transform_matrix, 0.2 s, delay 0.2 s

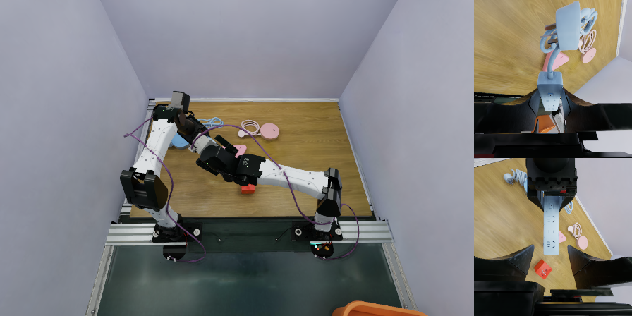R 248 118 253, 77 40 -50, 62 -64 45, 75. L 347 185 212, 36 -26 -90, 63 -64 44, 42. Camera -162 59 955, 49 -2 -87, -1 -100 1
right matrix: 0.145 0.625 0.767 0.248 0.659 -0.639 0.397 0.118 0.738 0.448 -0.504 0.253; gripper: 0.075
left matrix: 0.687 0.634 0.356 0.347 0.724 -0.639 -0.260 0.185 0.063 0.436 -0.898 0.212; gripper: 0.042

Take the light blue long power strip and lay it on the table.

right matrix: 0.099 0.635 0.766 0.260 0.648 -0.626 0.435 0.128 0.756 0.453 -0.473 0.249; gripper: 0.074
left matrix: 0.691 0.636 0.344 0.347 0.721 -0.643 -0.258 0.185 0.057 0.426 -0.903 0.209; gripper: 0.000
